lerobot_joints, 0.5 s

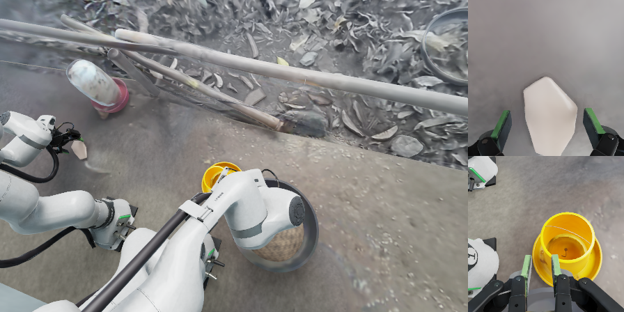R joints -7 -31 -38 -157 16 102 -121, 244 -278 222, -2 71 -71, 98 -13 -16, 30. L joints 31 15 23 -148 -17 161 12, 232 581 19, -1 0 -100, 86 -50 -1, 91. Camera 212 -471 1031, 20 23 -95, 32 -93 -16
{"right_j1.pos": -7.4, "right_j2.pos": -30.8, "right_j3.pos": -38.1, "right_j4.pos": -157.3, "right_j5.pos": 16.0, "right_j6.pos": 101.6, "right_j7.pos": -120.6, "right_grip.pos": 33, "left_j1.pos": 31.4, "left_j2.pos": 14.6, "left_j3.pos": 23.2, "left_j4.pos": -148.1, "left_j5.pos": -16.6, "left_j6.pos": 160.8, "left_j7.pos": 12.0, "left_grip.pos": 100}

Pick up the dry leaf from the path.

{"right_j1.pos": -7.4, "right_j2.pos": -30.8, "right_j3.pos": -38.1, "right_j4.pos": -157.3, "right_j5.pos": 16.0, "right_j6.pos": 101.6, "right_j7.pos": -120.6, "right_grip.pos": 33, "left_j1.pos": 33.2, "left_j2.pos": 17.3, "left_j3.pos": 20.5, "left_j4.pos": -147.2, "left_j5.pos": -19.9, "left_j6.pos": 162.4, "left_j7.pos": 14.3, "left_grip.pos": 100}
